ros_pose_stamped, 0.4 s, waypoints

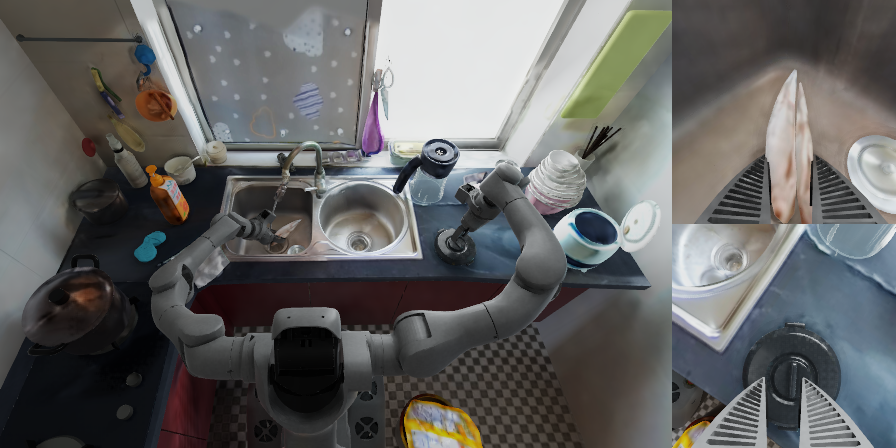R 460 -506 311, 10 7 -99, 54 -84 0, 36. L 652 167 21, 39 -37 -84, -69 -72 0, 44. Camera -195 -36 1329, 57 -3 -82, -2 -100 2
right_pose: {position: {x: 0.4604, y: -0.5063, z: 0.3115}, orientation: {x: -0.957, y: -0.283, z: -0.057, w: 0.017}}
right_gripper: {position: 0.0360}
left_pose: {position: {x: 0.6516, y: 0.1673, z: 0.0211}, orientation: {x: 0.890, y: -0.357, z: 0.263, w: 0.104}}
left_gripper: {position: 0.0444}

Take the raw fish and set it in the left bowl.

right_pose: {position: {x: 0.4580, y: -0.5165, z: 0.3091}, orientation: {x: -0.960, y: -0.274, z: -0.052, w: 0.014}}
right_gripper: {position: 0.0355}
left_pose: {position: {x: 0.6541, y: 0.1637, z: 0.0121}, orientation: {x: 0.889, y: -0.358, z: 0.263, w: 0.107}}
left_gripper: {position: 0.0411}
